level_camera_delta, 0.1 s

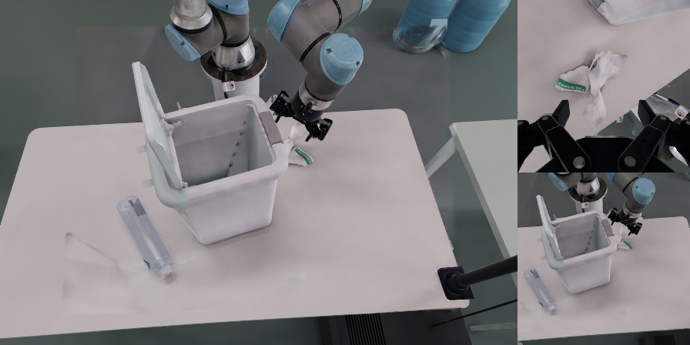R 86 712 503, -20 97 15, -85 -25 47, 88. Camera 858, 0 89 47, 100 1 0

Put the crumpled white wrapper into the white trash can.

R498522501500500499490
